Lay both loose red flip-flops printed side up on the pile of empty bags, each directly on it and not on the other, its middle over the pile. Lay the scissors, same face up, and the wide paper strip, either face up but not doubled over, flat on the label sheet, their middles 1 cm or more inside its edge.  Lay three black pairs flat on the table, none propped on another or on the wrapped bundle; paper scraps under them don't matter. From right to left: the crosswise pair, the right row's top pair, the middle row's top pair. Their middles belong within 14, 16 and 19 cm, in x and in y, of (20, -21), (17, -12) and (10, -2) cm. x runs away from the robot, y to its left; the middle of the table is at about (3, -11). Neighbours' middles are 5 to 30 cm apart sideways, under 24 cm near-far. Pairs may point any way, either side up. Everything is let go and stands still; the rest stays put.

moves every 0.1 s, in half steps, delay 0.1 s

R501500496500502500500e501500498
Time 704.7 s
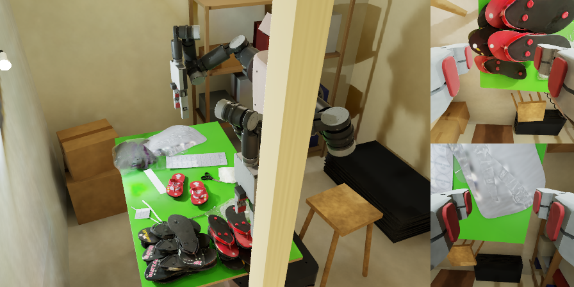C534 R455736672502600497465504593104e469683702 L529735476504600501464501593103e537678511

R502502482496506499500e500504494
R504508465493514495500e500506487
R505510451492520493500e501508481
R508512437491526490500e502510477
R509516424491534490500e501512473
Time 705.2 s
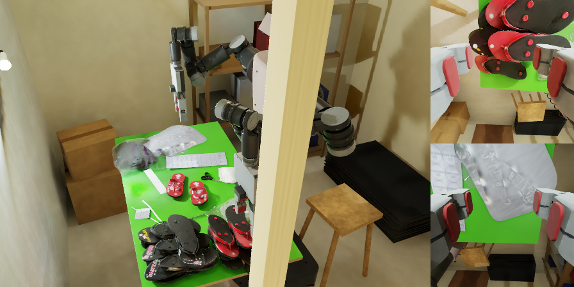C534 R456738662505599491482510598106e469685699 L529735476504600501464501593104e537678511

R508518414490540488500e504514467
R508518407488542485500e507516464
R509520401489546483500e507516462
R509520395491550484500e509516459
R506522391492552482500e511516457
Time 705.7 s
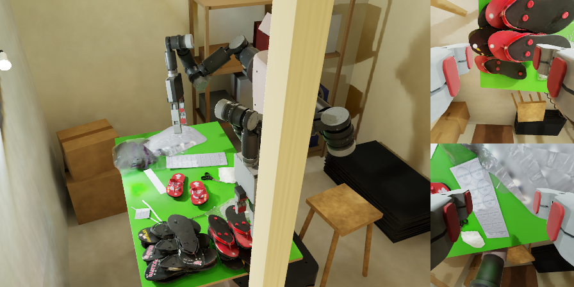C534 R457744637511597478528518594106e470688690 L529735476504600501464501593104e537678511

R504524391492554480500e512516455
R503524393492556480500e515516454
R503524393494554481500e517516455
R503524394494554481500e517512453
R501524398496552482500e518512456
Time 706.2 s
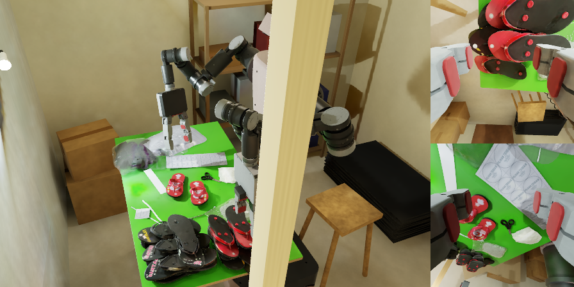C534 R456751609513593465575514564106e474692679 L529735476504600501464501593104e537678511

R502524403496550482500e518510456
R502522407496548482500e520510458
R504522414497544484500e521508461
R501520422497542486500e520508463
R503516427497538486500e521506465
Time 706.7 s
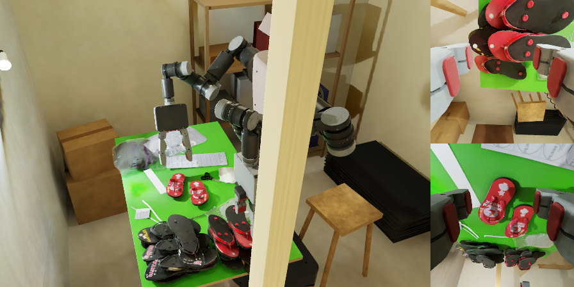C534 R454757586509590458597502523106e479694669 L529735476504600501464501593104e537678511

R504514436496532488500e518502468
R504510442497528490500e516504474
R505508453497524490500e515502478
R506506462496518492500e513502481
R506504472498512495500e509502486
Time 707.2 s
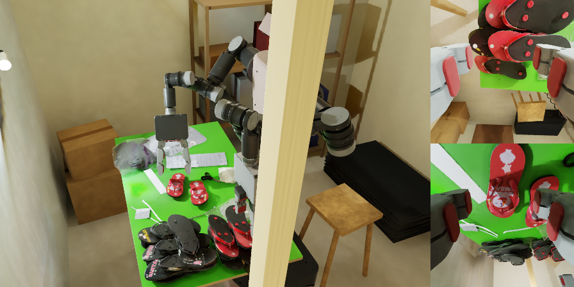C534 R454761573505589454600493497106e482695663 L529735476504600501464501593104e537678511

R505500481e505500491
R505498491e503500497
R506496496
R504496495
R504496495
R505496498
R505496498
R503498497
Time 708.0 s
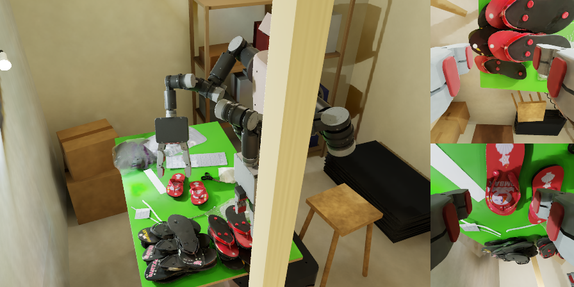C534 R454761571505588454600492494106e483695662 L529735476504600501464501593104e537678511

hold
hold
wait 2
R502510494500500500486
R503522491500500500486
R504526489
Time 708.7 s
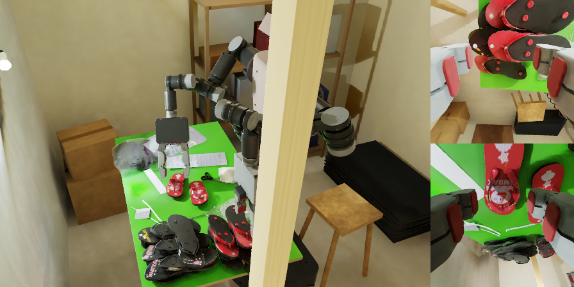C534 R454763569505588453600492494093e484696662 L529735476504600501464501593104e537678511

R503524491
R503524492e493504512
R503526492e491504514
R499530497
R499526496
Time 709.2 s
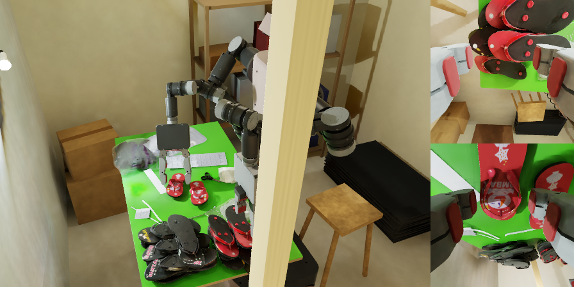C534 R455770567505588453600492495092e484697662 L529735476504600501464501593104e537678511

R501514498500500500460
R501502498500500500460
R500500500500500500460
R502502501500500500467
R500500500500500500467
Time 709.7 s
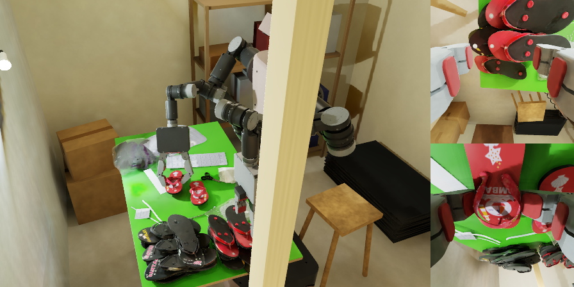C534 R455772567505588453600492495044e484697662 L529735476504600501464501593104e537678511

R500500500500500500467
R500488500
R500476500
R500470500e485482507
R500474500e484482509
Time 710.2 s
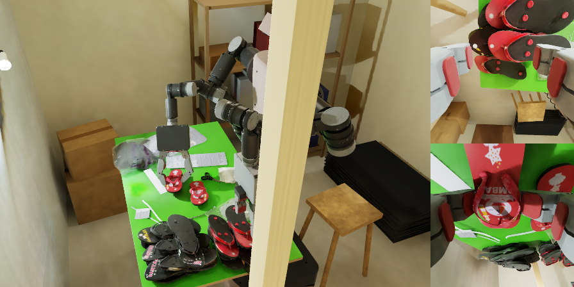C534 R456768567505588453599491495042e483696662 L529735476504600501464501593104e537678511

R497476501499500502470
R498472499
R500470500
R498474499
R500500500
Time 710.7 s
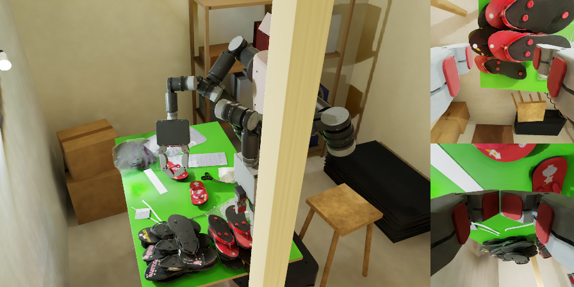C534 R455761567504588453600493495000e481693663 L529735476504600501464501593104e537678511

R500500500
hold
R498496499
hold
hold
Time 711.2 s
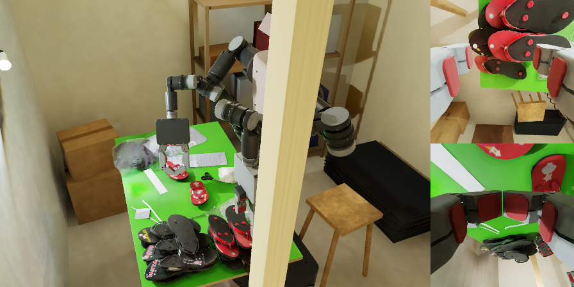C534 R455761567504588453600492495000e480692663 L529735476504600501464501593105e537678511

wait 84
R498496510501492503540
R496490522505484504540
R493488525505482504540
R493490519502488505540
R494492521504488506540
R495492524505482504523
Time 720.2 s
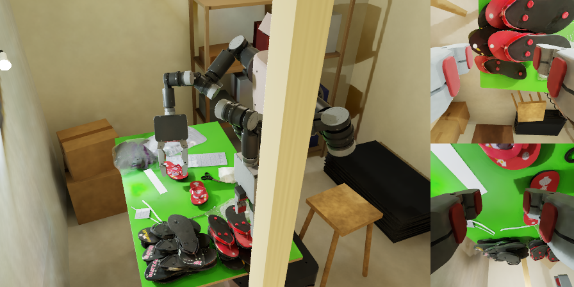C534 R454758572507590457600496508090e478687664 L529735476504600501464501593105e537678511

R493490525504482506507
R493494519503488503500
R495496519503486503500e489478507
R495496526504482506500
R492496529506482507500
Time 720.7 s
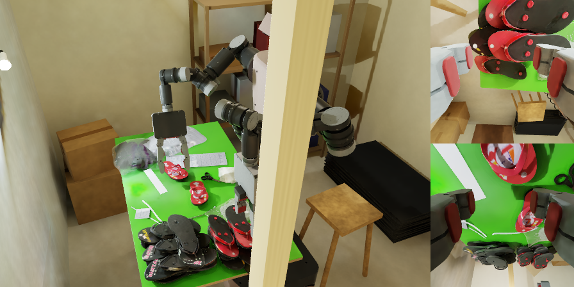C534 R453757578509592461597500524097e476682665 L529735476504600501464501593105e537678511

R494498517505488504500
R494500517503488503500
R495500524502484505500
R495500524504484506500
R495502519505486504500
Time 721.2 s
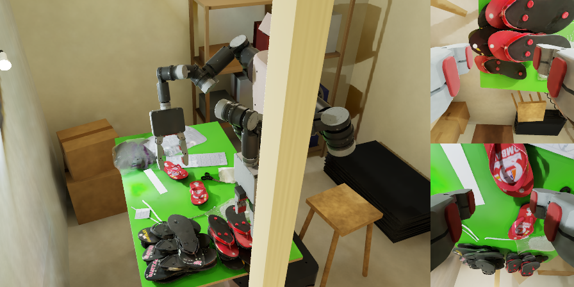C534 R451757584510594466593503537097e474679665 L529735476504600501464501593105e537678511

R496504518503488503500
R496504516503490503500
R496504516503490503500
R496504516503490503500
R498502512501490503500
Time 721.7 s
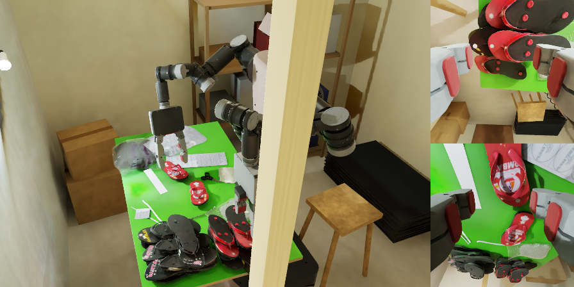C534 R451758588511595470588505547097e474677665 L529735476504600501464501593105e537678511

R498502512501492503500
R497502508
R498502506502496501500
R499504508502494501500
R497504509501494503500
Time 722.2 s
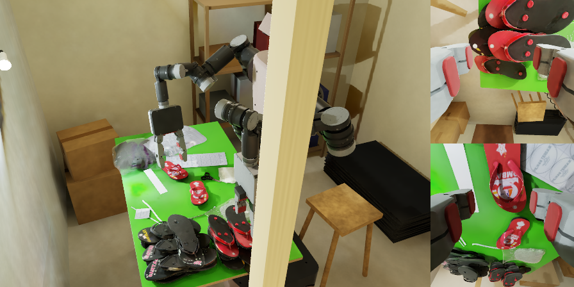C534 R450759591511595472585505552097e474676666 L529735476504600501464501593105e537678511

R497502508501494503500
R498502506
R498502506502496501500
R500502506
R501502504501496503500
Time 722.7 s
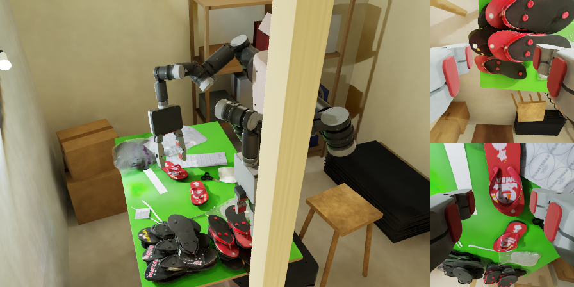C534 R449759593511596474583506555097e473676666 L529735476504600501464501593105e537678511

R499502504
R499502504
R499502504500496500500
R498502506
R498502506502498501500
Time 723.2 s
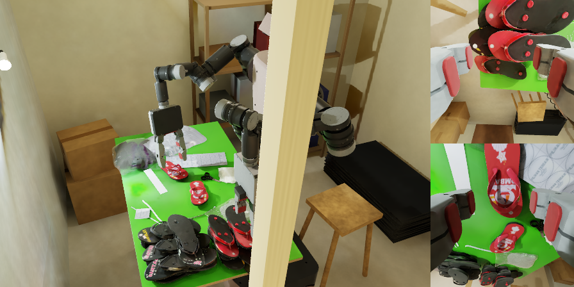C534 R449760594511596475581506558097e473676666 L529735476504600501464501593105e537678511

R499502504
R501502504502496501500
R501502504
R499500504499498502500
hold
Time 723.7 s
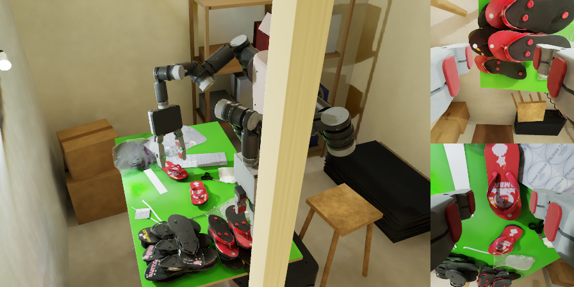C534 R449760595510596476580507560097e473676666 L529735476504600501464501593105e537678511

hold
hold
hold
R501512498
R503524499
R504530499
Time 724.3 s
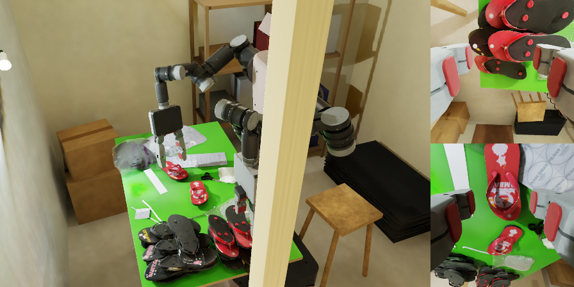C534 R450762595511596476579506560097e473677667 L529735476504600501464501593105e537678511

R504530499501502498500
R503516499
R501516498
R501524496
R503528497
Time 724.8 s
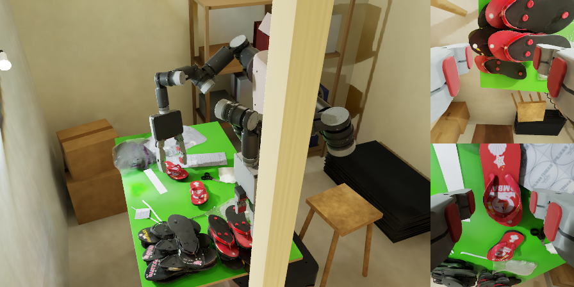C534 R450768594511596476580506559097e474680667 L529735476504600501464501593105e537678511

R503526497
R500514500500500500460
R500504500500500500460
R500500500500500500460
R500500500500500500460
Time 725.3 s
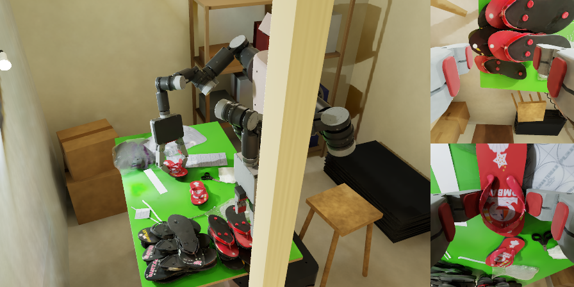C534 R450772594511596476580506559043e475682666 L529735476504600501464501593105e537678511

R500500500500500500469
R500500500500498500473
R500500500500500500473
R500500500500500500473
R500488500
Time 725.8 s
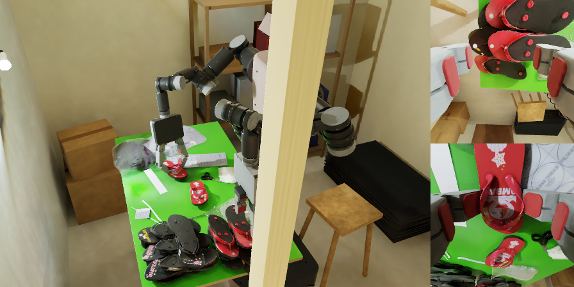C534 R450771594511596476580506559039e474681666 L529735476504600501464501593105e537678511

R500476500
R498472499
R500482500
R501482498
R501476498
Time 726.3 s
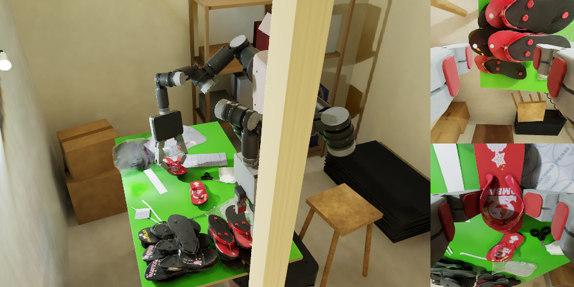C534 R450767594511597476580506560039e474679666 L529735476504600501464501593105e537678511

R498472499
R498482499
R500482500
R502476501
R500472500
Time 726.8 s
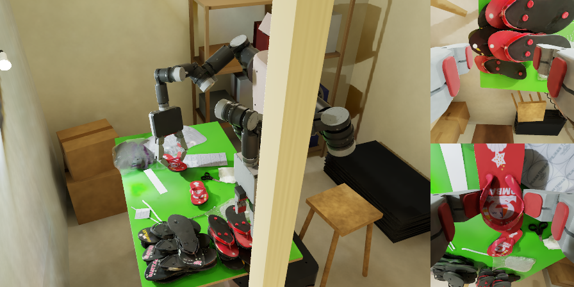C534 R450761594511597476580506560039e474676666 L529735476504600501464501593105e537678511

R498482499
R498494499
hold
hold
hold
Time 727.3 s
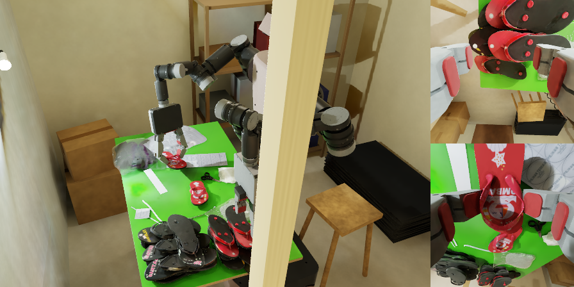C534 R450758594511596476580506560039e473675668 L529735476504600501464501593105e537678511

R497500509500502500490e497506509
R486500538499510496490e487518536
R472500577497518490490e477528568
R458498615497526490490e474538601
R451494644498530493490e479538620
R451490663501528498490e489532628
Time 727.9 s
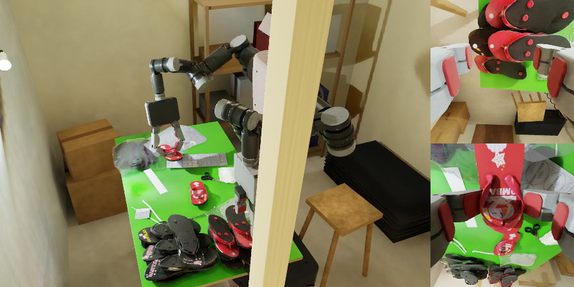C534 R443757616512595472589501545039e469680684 L529735476504600501464501593105e537678511

R455486669504526501490e499522625
R466484658507524505490e508512612
R478486630506518507490e512506590
R487490581505510504490e510502555
R495496532e504498518
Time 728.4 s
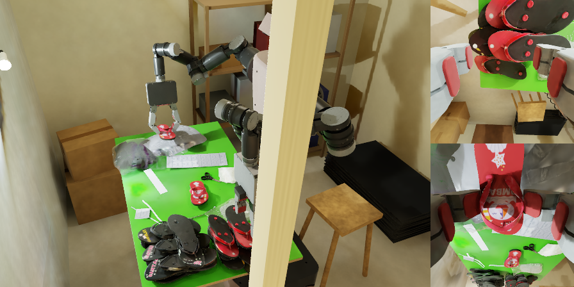C534 R435753652505597475596502528039e470685709 L529735476504600501464501593105e537678511

R498500506
hold
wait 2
R500512500
R501524498
R502530501
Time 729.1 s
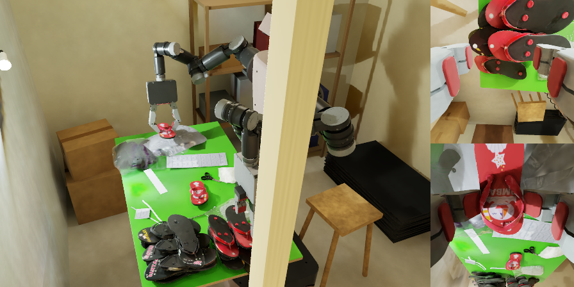C534 R435755652505597475596502527039e470686711 L529735476504600501464501593105e537678511

R502530501
R502528501
R502526501
R499516502
R499506502499500502540
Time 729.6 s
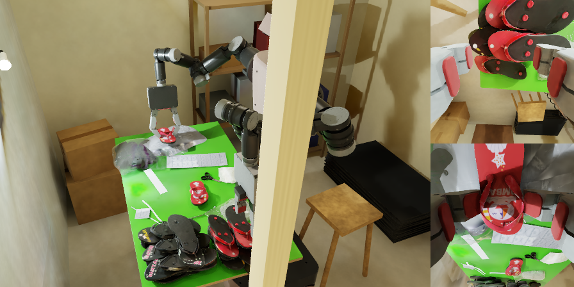C534 R436762652505597475596502528039e472690711 L529735476504600501464501593105e537678511

R500502500499500502540
R502502501500500500540
R500500500500500500522
R500500500500500500521
R500500500500500500507
